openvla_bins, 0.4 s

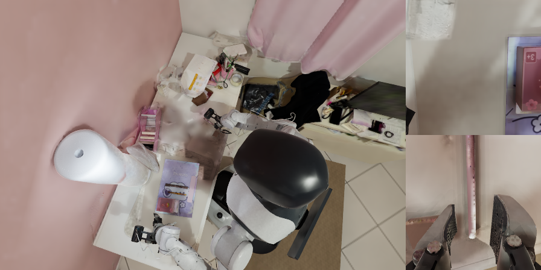R 94 -79 1282, -31 5 95, 59 -77 23, 30. L -275 502 995, -54 19 82, 14 -94 31, 119. Camera 1249, 0 -30 -96

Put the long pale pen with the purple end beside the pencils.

127 134 150 123 133 127 51 128 128 128 128 128 128 253
